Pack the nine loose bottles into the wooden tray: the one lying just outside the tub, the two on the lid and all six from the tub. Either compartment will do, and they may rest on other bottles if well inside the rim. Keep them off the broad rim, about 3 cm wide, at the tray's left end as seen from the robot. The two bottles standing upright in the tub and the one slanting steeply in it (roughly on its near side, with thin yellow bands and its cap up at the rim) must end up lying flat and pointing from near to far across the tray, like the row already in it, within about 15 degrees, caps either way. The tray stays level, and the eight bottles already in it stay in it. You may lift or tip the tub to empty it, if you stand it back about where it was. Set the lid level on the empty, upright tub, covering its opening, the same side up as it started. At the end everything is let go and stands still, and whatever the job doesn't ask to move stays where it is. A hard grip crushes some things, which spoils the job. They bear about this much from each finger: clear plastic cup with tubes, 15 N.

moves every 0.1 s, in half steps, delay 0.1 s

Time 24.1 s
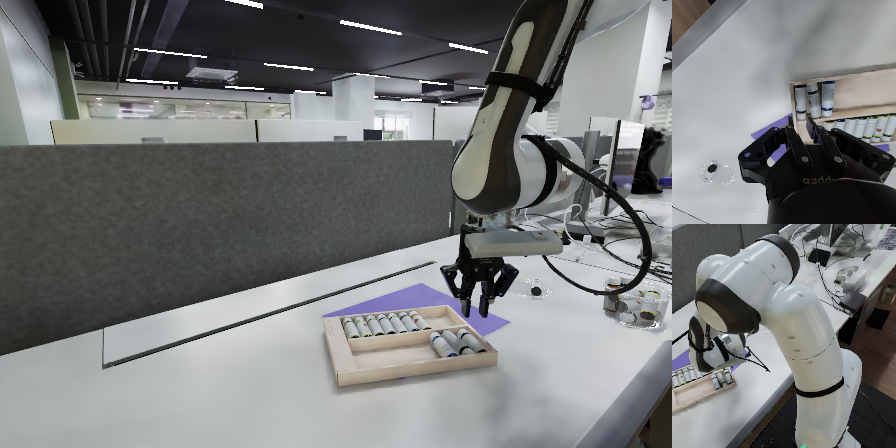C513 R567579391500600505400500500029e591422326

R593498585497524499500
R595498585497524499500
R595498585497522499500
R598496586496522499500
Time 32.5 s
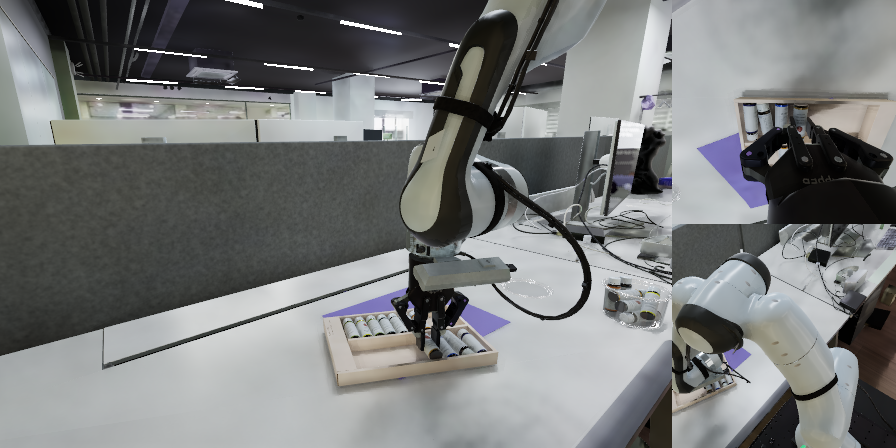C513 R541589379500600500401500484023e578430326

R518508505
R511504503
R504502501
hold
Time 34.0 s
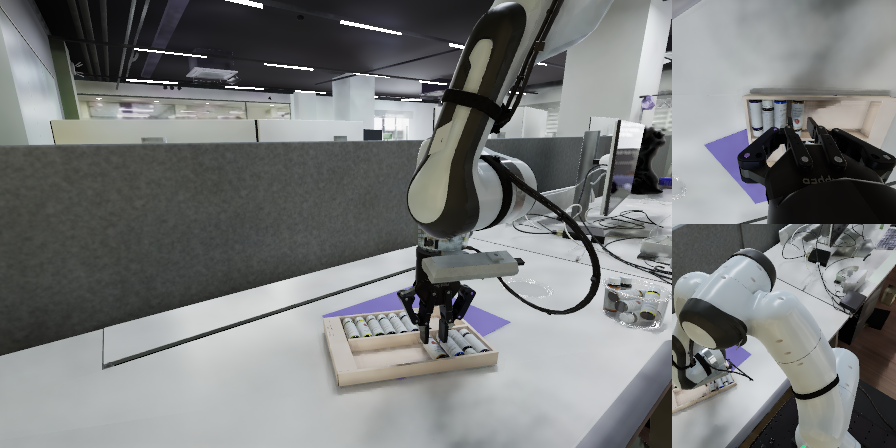C513 R544582380499600501402499482031e584426325

R611452531513484508500
R628472538516480511500
R635488540519480513500
R610488533516482511500
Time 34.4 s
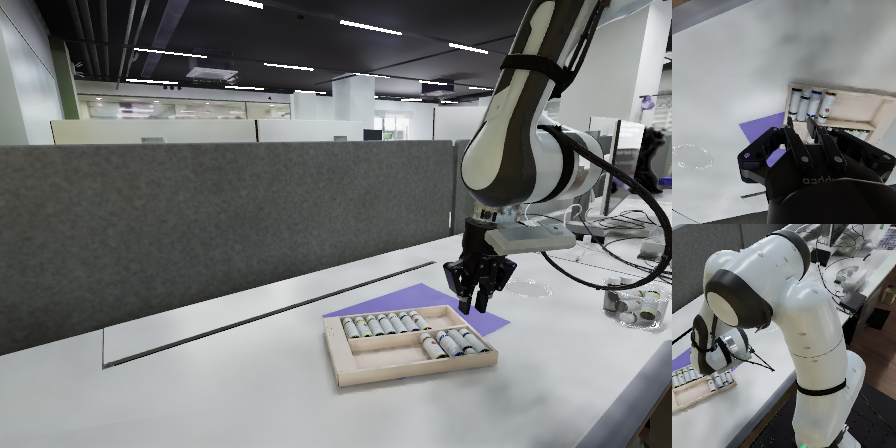C513 R569575388491599511405495470031e599418325

R569488519509488508500
R577488523511486509500
R602484534516480511500
R645480545521476514500e690506520
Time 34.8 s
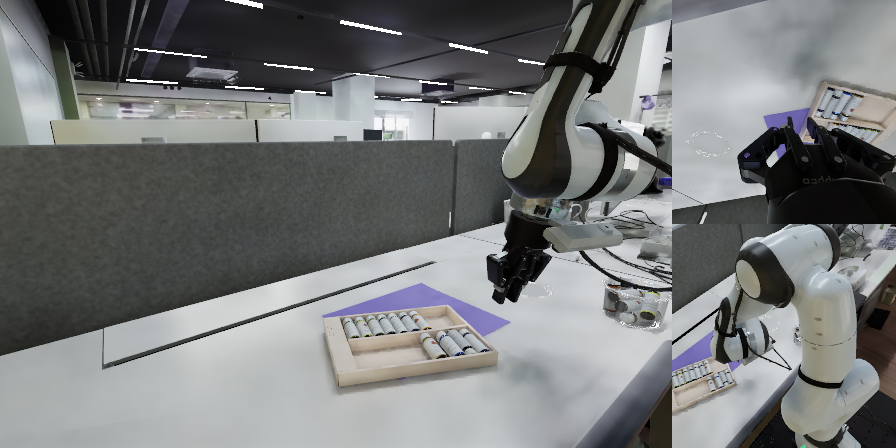C513 R582573392486598517408493462031e614417330

R667478553523472518500e722516503
R671472558526468521500e742528475
R686466559528468522500e758540440
R703462566533466523500e768556406
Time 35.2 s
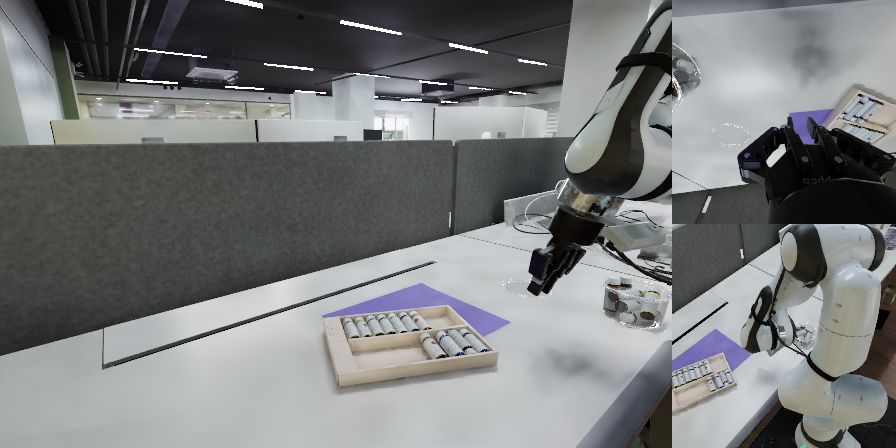C513 R604571399476595522414490450031e643420330

R718456574535464524500e770576373
R730452578537462524500e761594345
R737448580539462523500e739614325
R731452576539464523500e703626328
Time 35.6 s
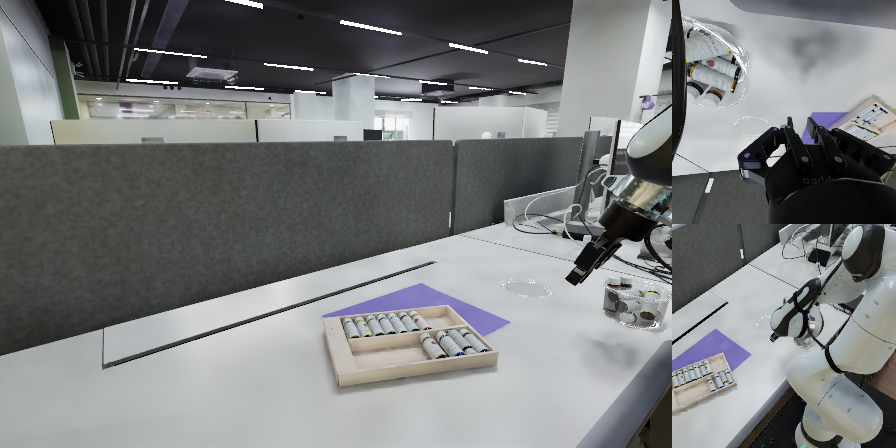C513 R629568408463588529425489435031e674431317

R713462565536468520500e661630348
R646492541524478515500e600608406
R556524517507488508500
R480526515
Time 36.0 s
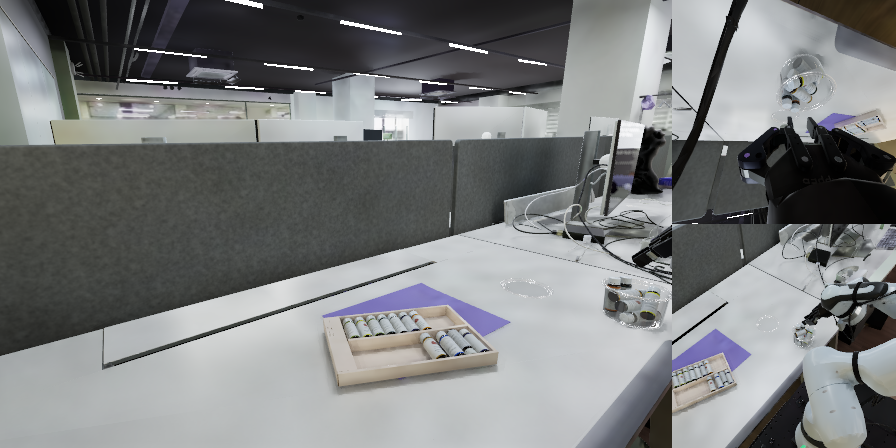C513 R660566415448577537437493423031e697449297

R494508515
R508502493
R504504488
R495502497
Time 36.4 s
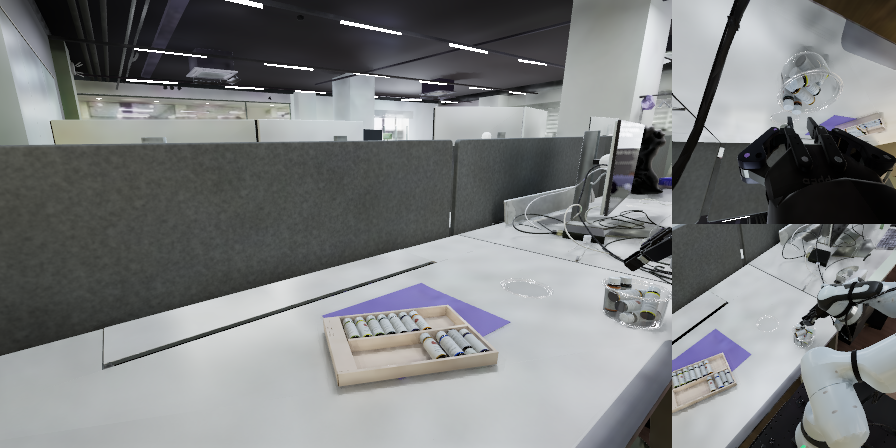C513 R659567417449578536437494423031e697449300

hold
hold
hold
hold
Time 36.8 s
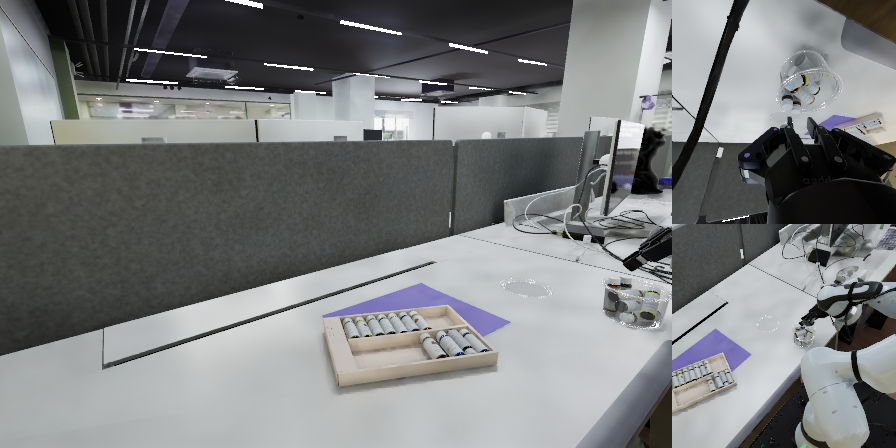C513 R659567417449578536437494423031e697450301

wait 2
R492514507499506498494
R483526514498512494494
R477536518500508494500
R478532518
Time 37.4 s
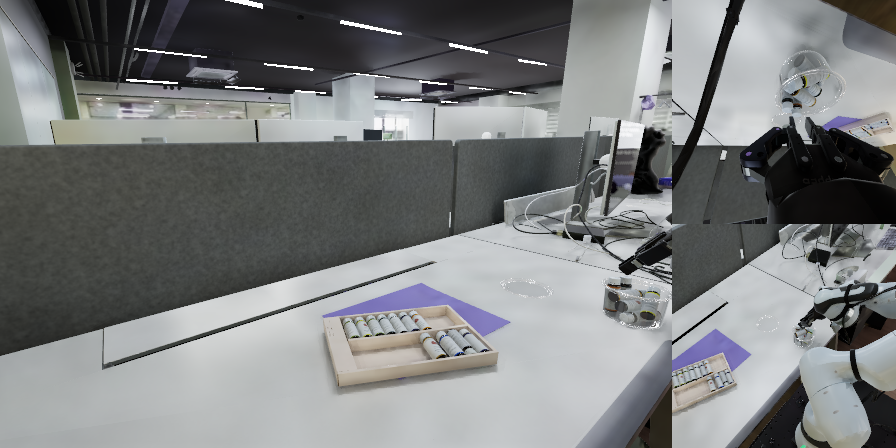C513 R656571419453580537433495426025e696450305

R491524511
R495518510
R494510506
R497504505
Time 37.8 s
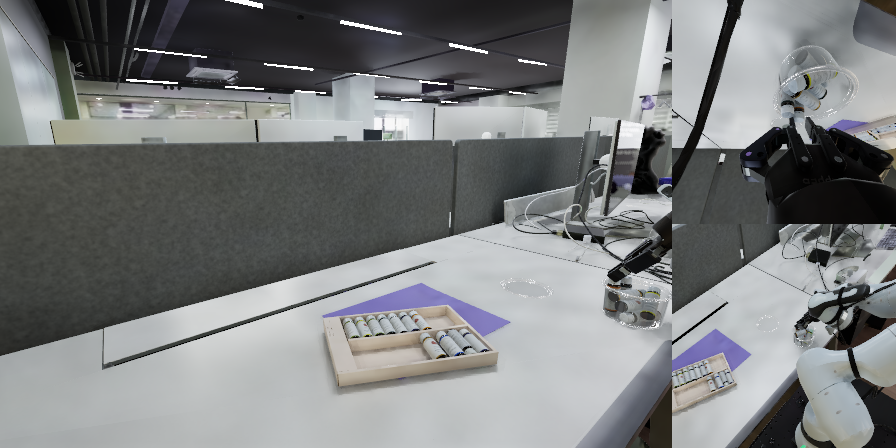C513 R654575421453580537433495426025e696451309

hold
hold
hold
hold
R500500500500502500475
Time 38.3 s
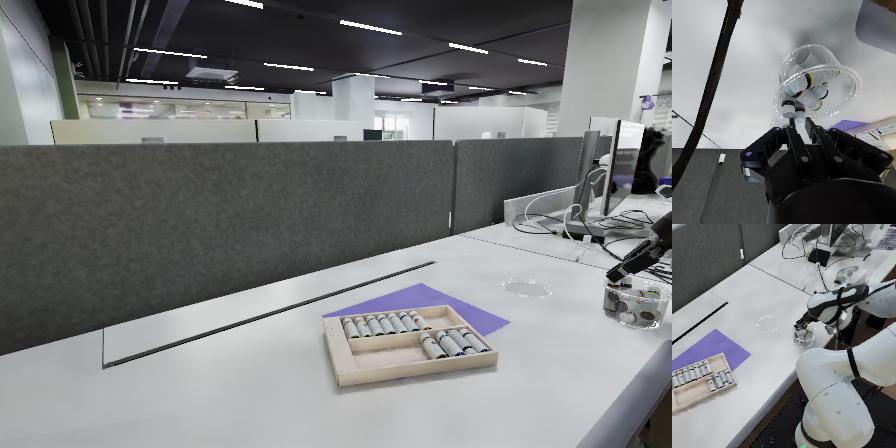C513 R654575421453580537433495426025e696452310

R500502500500502500475
R498502501500500500478
R498502501500500500479
R498500501500500500479
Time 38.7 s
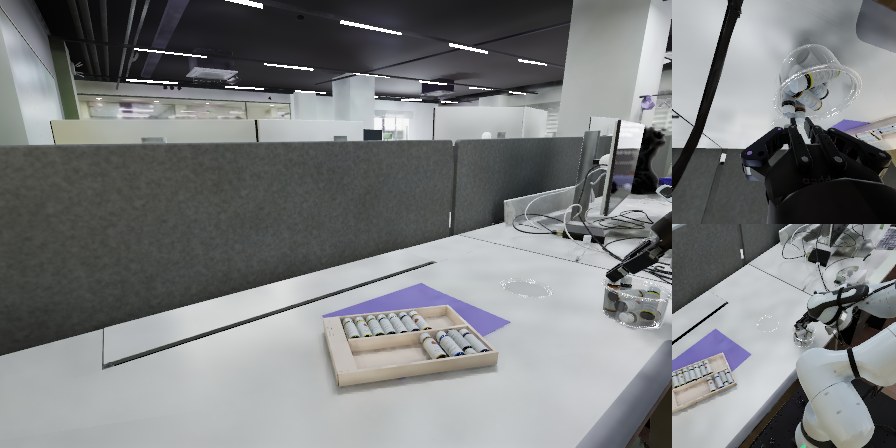C513 R654575421453580538433495426021e695450309

hold
R500476500
R501452497
R501426496
R504420492
R498418494
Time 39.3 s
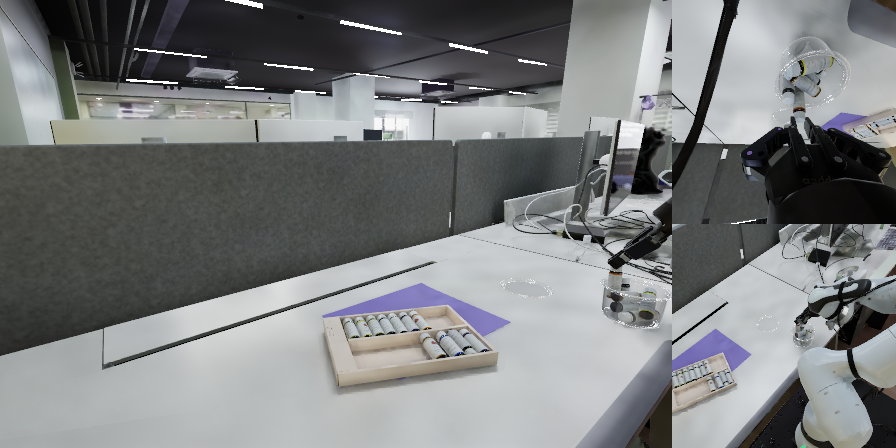C513 R654564421454580538432496426021e693444305

R494416494498502501490
R455430490482508491490
R418448489471512482490
R377480496460516473490
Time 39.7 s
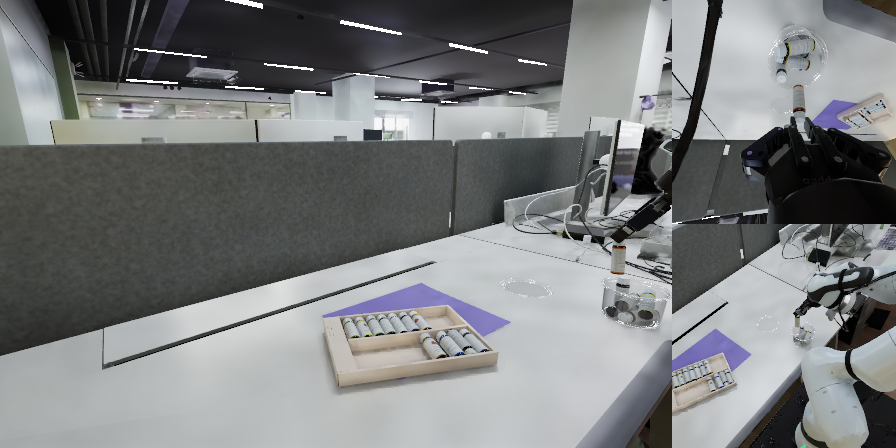C513 R646550419459586531429491430021e680431305

R367504499457522472490
R379522496456522475490
R431514502474514485490
R435514500474512485490
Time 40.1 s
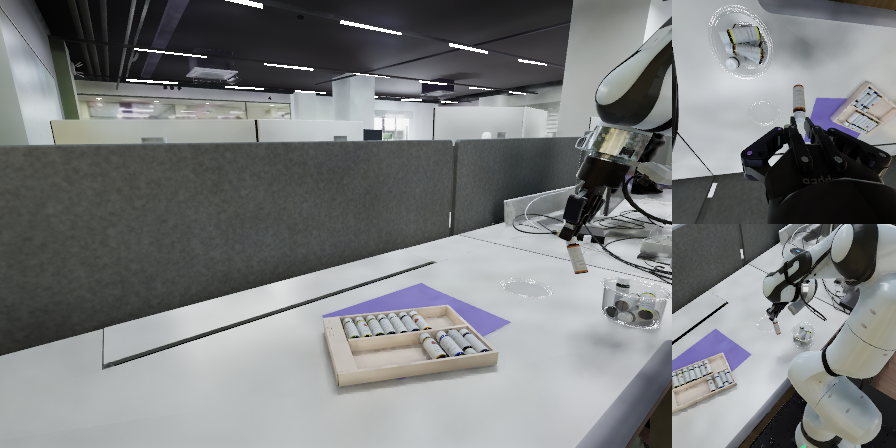C513 R620551419477597509419487443020e654417321

R467514496482510489490
R411512498470512480490
R392510498463520476490
R370518494452520469490
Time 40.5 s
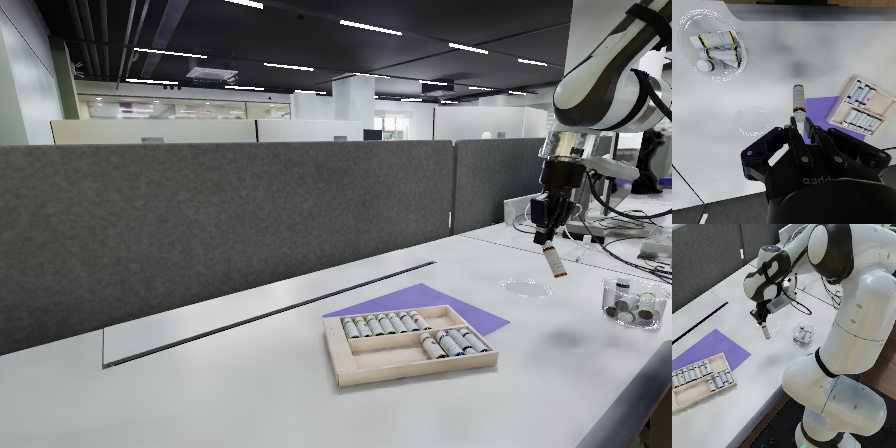C513 R605554416489599490412486455020e643421333

R365518504453520471490e425572611
R381518503453522471490e417590607
R372516502453522473490
R372526500456520475490
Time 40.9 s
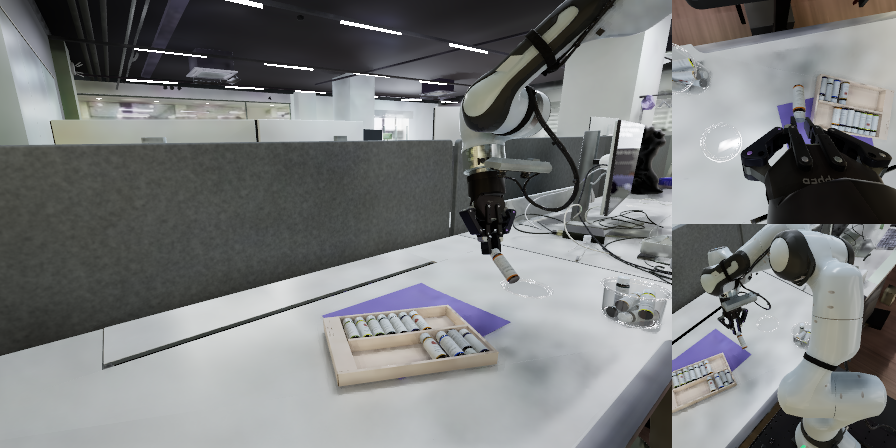C513 R575558414504591458404492473020e627438352

R388534505459518478490
R435526509474512485490
R469550508487506492490
R485578505492506494490
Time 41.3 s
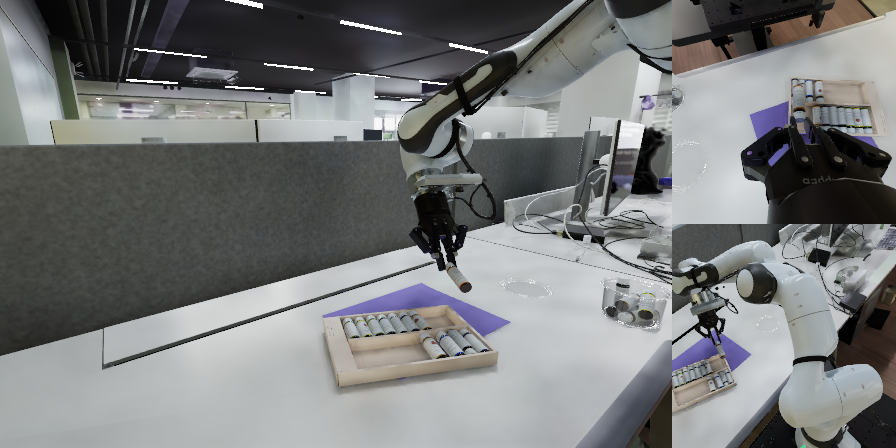C513 R559566414510580441402499482020e611462365

R490590501495504497490
R495572504
R502512508
R508492504
